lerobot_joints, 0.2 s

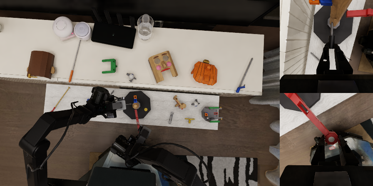R joints 63 125 -66 18 -36 88, 199 -46 0, 23 -12 -97, -44 -90 1, 27. L joints -28 118 -64 -10 -14 53, 358 67 -5, 13 -54 -83, -98 -21 -2, 13. Camera 384 -34 870, 5 1 -100, 8 -100 -1
{"right_j1.pos": 63.0, "right_j2.pos": 125.5, "right_j3.pos": -65.5, "right_j4.pos": 17.5, "right_j5.pos": -36.5, "right_j6.pos": 88.1, "right_grip.pos": 28, "left_j1.pos": -28.0, "left_j2.pos": 117.9, "left_j3.pos": -64.2, "left_j4.pos": -10.4, "left_j5.pos": -13.7, "left_j6.pos": 52.9, "left_grip.pos": 14}

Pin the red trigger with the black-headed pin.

{"right_j1.pos": 62.0, "right_j2.pos": 124.2, "right_j3.pos": -64.5, "right_j4.pos": 15.7, "right_j5.pos": -34.9, "right_j6.pos": 86.5, "right_grip.pos": 0, "left_j1.pos": -28.0, "left_j2.pos": 117.9, "left_j3.pos": -64.2, "left_j4.pos": -10.4, "left_j5.pos": -13.7, "left_j6.pos": 52.9, "left_grip.pos": 0}
